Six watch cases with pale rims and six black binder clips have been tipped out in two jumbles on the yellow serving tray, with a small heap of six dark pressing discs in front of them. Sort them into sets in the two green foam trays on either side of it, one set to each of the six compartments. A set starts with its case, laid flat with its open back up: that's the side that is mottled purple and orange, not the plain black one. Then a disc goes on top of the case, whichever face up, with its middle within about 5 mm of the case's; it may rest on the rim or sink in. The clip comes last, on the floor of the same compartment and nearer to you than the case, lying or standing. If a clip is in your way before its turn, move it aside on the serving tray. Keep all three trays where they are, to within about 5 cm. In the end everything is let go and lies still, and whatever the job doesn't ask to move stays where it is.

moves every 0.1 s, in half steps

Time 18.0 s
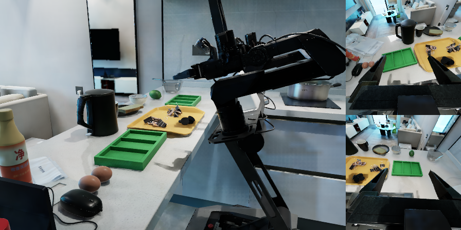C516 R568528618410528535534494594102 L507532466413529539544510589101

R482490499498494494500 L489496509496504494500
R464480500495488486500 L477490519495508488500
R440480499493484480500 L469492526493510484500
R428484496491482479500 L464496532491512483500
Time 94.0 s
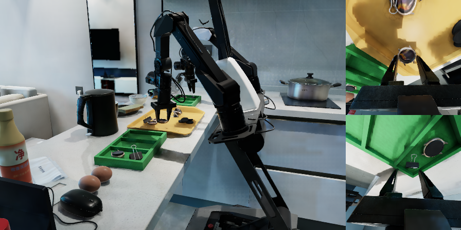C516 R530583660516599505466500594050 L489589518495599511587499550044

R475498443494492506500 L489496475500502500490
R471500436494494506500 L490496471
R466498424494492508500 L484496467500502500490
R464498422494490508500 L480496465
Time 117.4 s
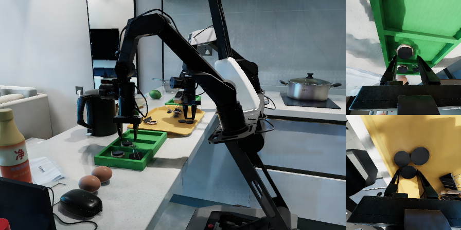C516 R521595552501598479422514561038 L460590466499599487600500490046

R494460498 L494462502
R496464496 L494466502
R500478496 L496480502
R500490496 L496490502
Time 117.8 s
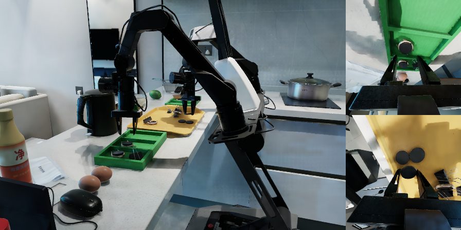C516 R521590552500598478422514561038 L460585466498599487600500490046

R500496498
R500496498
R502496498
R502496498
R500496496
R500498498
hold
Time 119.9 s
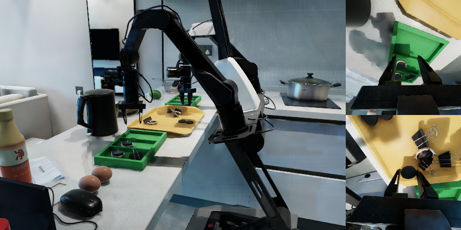C516 R518585583503599489422510562038 L462581488500600507600499509050

R491494560506504498490 L506500540508494498500
R493494558506502498490 L508504540508496498500
R492494568506500496490 L507504550512492497500
R490494582508504496490 L509504561514490495500
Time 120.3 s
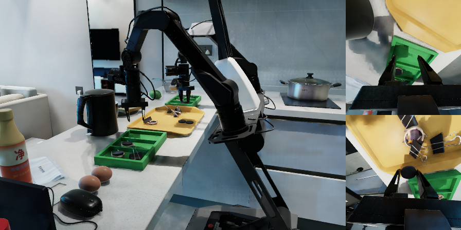C516 R516584595505600493423508563038 L464581497502599514599496514050

R491496560506504498490 L506504540508494496500
R493498558506504498490 L506506540508494498505
R492496568506502498490 L505508550512490497505
R492496582508502498490 L509508561514490495500
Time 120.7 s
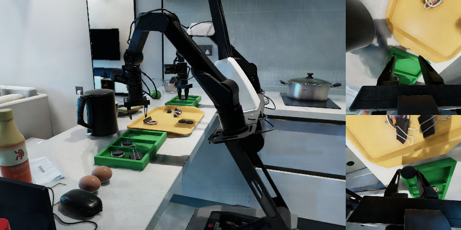C516 R515583606506600497423506564038 L465581506502598522598493521055

R495498560506504498490 L506508540508494496500
R495500558506504496490 L506508540508496496500
R494500568506500496490 L507510550510490495500
R494502582508502496490 L509510561512490495500
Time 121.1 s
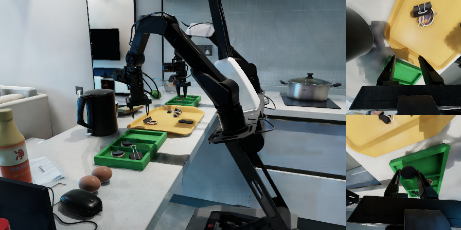C516 R513582618507600502423504564038 L466582515504596529596488527055

R497504558506504496490 L508510542510496497500
R497504556504504496490 L506508538508496496500
R496504568506500496490 L506510544510490495500
R493502584508502496490 L509510555512490495500
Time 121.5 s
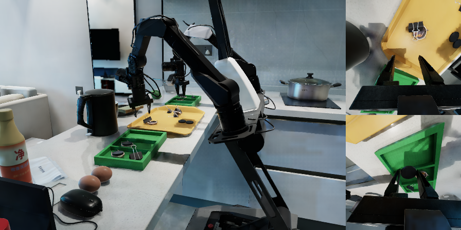C516 R512582630508599506424502565038 L467583523504593536594484531055

R497504558504504496490 L508510536508496496500
R497504550504504498490 L506508532506498496500
R499504548504500496490 L504508532506494496500
R499504550 L506508532506496496500
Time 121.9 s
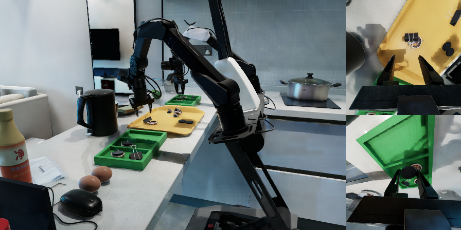C516 R511581640509599509424501565038 L468584530505591540592480534055

R500506542504502498490 L507508526506496496500
R500506534 L503508520504496498500
R501504526 L503508518504498498500
R501504524502502498490 L505506516
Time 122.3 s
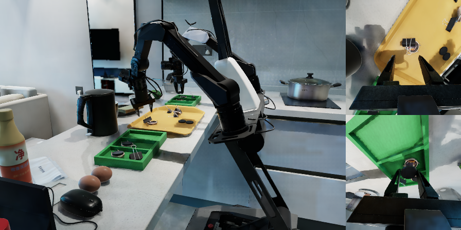C516 R510581646510599511425500566038 L468585533506590543591478535055

R501504520 L503506514502498498500
R503506520 L503506514504498498500
R503506520502500496490 L503506514
R503506520 L505506512502498496500
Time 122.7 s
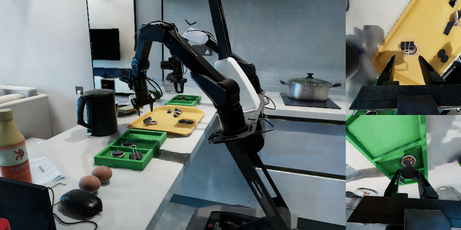C516 R510581649510599513425499566038 L468585536506589545590476536055

R501506512 L503506510
R504504508 L502506506
R504504504 L502504502
R504504504 L504504500
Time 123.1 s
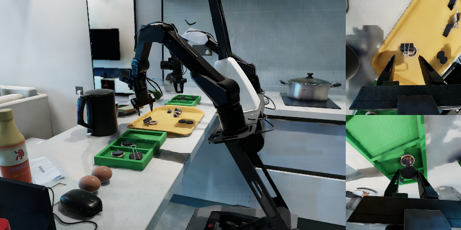C516 R509582650511599513425499566038 L468585537506589546590475536055

R504504504 L504504500
R504504504 L504504502
R504504504 L504504500
L502504500
hold
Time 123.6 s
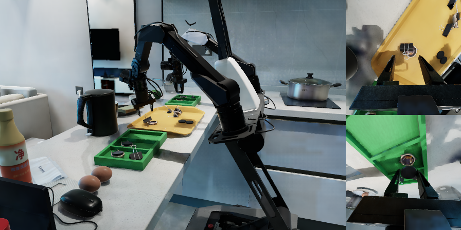C516 R510582650511599513425500566038 L468585537506589546590475536055

hold
hold
hold
R500502498494500506490 L504510504
R500502498489500511490 L506522508500500502500
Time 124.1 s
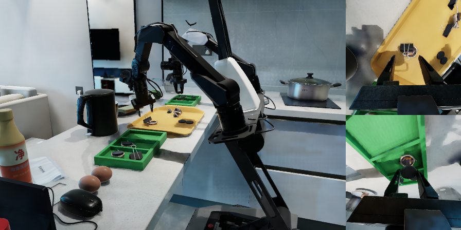C516 R510583650509599510425500566038 L468586538506588546590475536055

R502506500487500513490 L507530512
R500508502487502513490 L507534512
R502524502487502511490 L503530512
R504538502490500507490 L501526514500500502500
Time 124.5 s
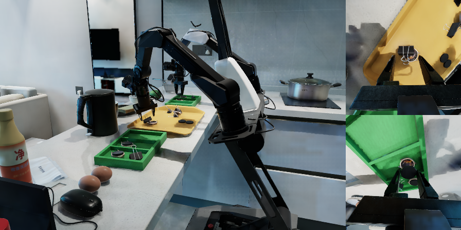C516 R510586650500600501425500566038 L470592540507589546590475536055

R504540500 L497518514
R502538496 L497514512
R500524496 L498508506
R498514496 L498506506
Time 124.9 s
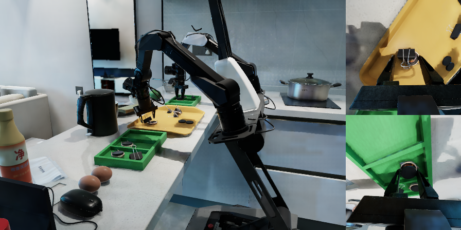C516 R510592650500600500425500566038 L470595541506589546590475536055

R496506496500500502514 L498502504500500502476
R496504496500500502510 L498500502500500502476
R498502498500500500506 L498498502500500502486
L498498502500500502490
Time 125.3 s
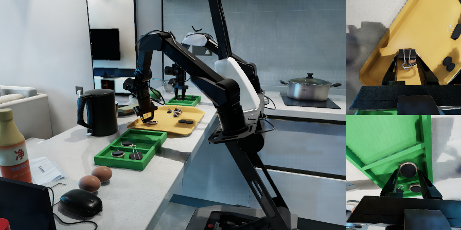C516 R510593650500600500425500566047 L470595542506589546590476536041

L498498502500500502490
L498498502500500500490
R500492498 L498490500
R498484498 L498482500
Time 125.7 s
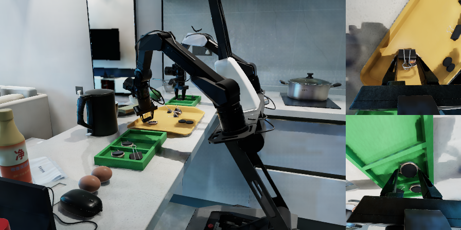C516 R511593650501600499425501566047 L470595542506589546590476536041

R498472498 L500474500
R496460500 L498462502
R494460502 L498462502
R494464502 L496466502
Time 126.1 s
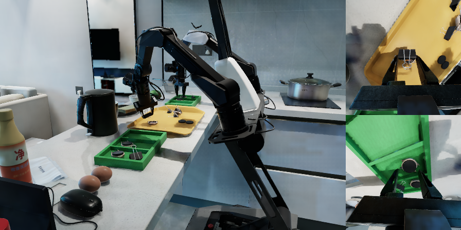C516 R511587650501600499425501566047 L470589542506589546590476536041

R496478502 L498480502
R498490500 L498490500
R498496500
R498496500
R498496502
R496496502
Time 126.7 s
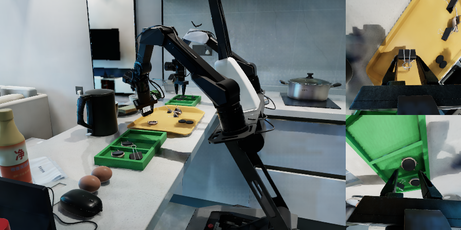C516 R511585650501600499425501566047 L470587542506589546590476536041

R498496500
hold
hold
hold
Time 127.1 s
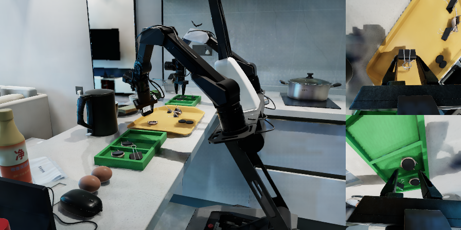C516 R510585650500600500425500566047 L470587542506589546590476536041

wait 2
R500498494502506502500 L500500492
R499498486504512502500 L501500484500500502490
R500494472506518504500 L501500476500498504490
R500492464506524506500 L500502470
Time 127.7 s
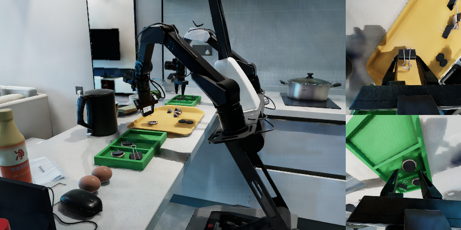C516 R510584647498600502433497574047 L471587539504589546590477536041

R500490456506528508500 L500500462502498504490
R501492452508532508500 L500500454502498506490
R503494448508534508500 L501500448502496506490
R503494446507534510500 L503500444502496506490
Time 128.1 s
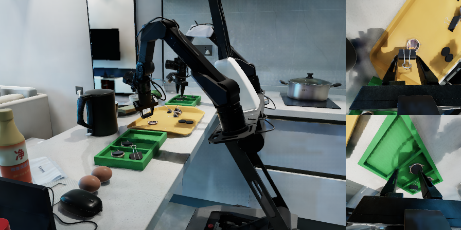C516 R510583638493599509455489589047 L471587531500589547591481538041

R501494446505534510500 L503500440502496506490
R501496444505532510500 L503500436500496506490
R501498446505532512505 L504500434502494506490
R503498446505532512505 L504500434502494506490
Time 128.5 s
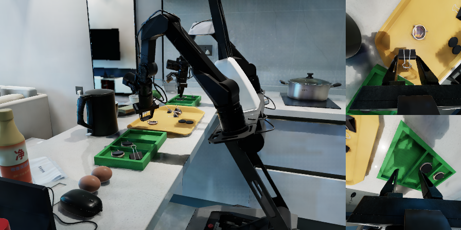C516 R510582628488598516482482597050 L471587519494588547590484540041

R503498446505532514505 L504500432502496506490
R501500446503532514500 L503500436502496506490
R503502446503532514500 L504500434502494506490
R503502446503532514500 L504500434502494506490
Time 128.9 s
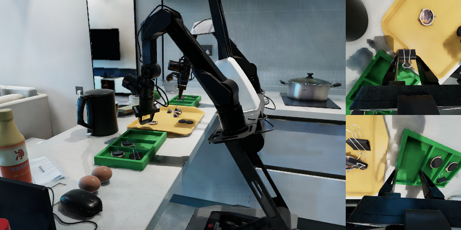C516 R510582619483596522510479597053 L472587507489587548590488542041

R503504444501532514500 L504500434502494506490
R501504446501532516500 L504500434502494506490
R501506446503530516505 L504500434502494506490
R505508446501530516505 L504500434502494506490
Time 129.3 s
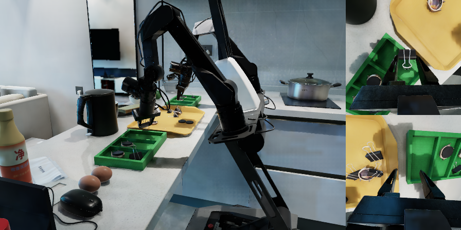C516 R510582609478593529538481591056 L472586495484586549589491544041

R505512444501530516500 L504502434502494506490
R505512446501530516500 L504502434502494506490
R503512444499530516500 L504500432500494506490
R505512446499530518500 L504500432502494506490
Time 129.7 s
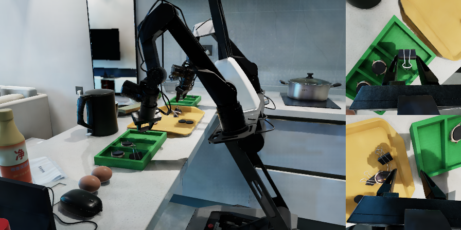C516 R510583600474590535561488578057 L473586482479584550588495546041

R503512446499528518500 L501500438502494506490
R503512446499528518500 L503502438502494506490
R503512448499528518500 L503502446502494506490
R503510452499524516500 L505504450500494502490
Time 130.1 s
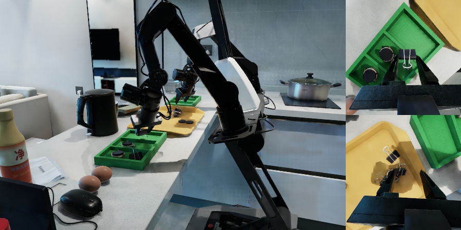C516 R511585590470586540579499562057 L473586472473582550587499549041

R504508464499514510500 L504504466
R504508472500512508500 L503504474502496502490
R501506476501512510500 L503504480
R501506478502510508500 L505504482
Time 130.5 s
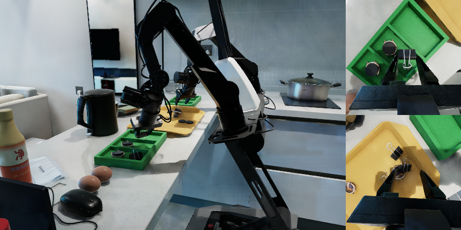C516 R511585585467584543585505553057 L473586467471581550587500550041

R503508480500508506500 L503502486
R503506488 L503502490
R503504490500504502500 L501502488
R503504490500506504500 L501502486500500502490
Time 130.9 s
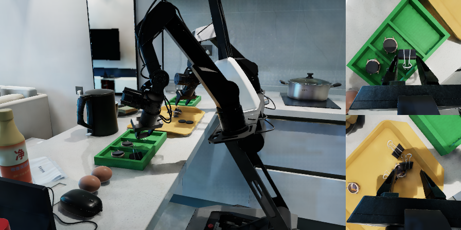C516 R511586583467583544587509549057 L474586465471582550587500550041

R501504486500506504500 L499502484
R503506490 L501502488
R502504494 L500502492
hold
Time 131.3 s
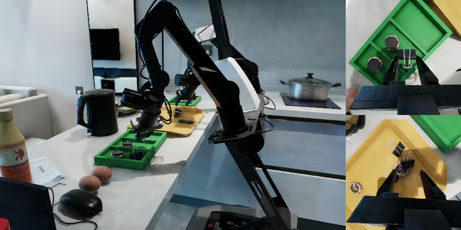C516 R511586581466583545588511547057 L474586463470581550586501550041

hold
hold
hold
hold
hold
